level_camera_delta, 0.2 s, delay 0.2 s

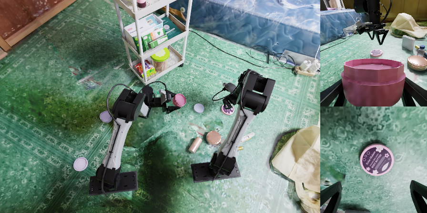R 406 973 539, -4 100 3, 84 1 54, 98. L 76 909 519, 99 10 10, 9 10 -99, 73. Camera 1070, -2 88 47, 100 2 0

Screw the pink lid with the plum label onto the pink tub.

R504525494495503497501 L499498501501500500459
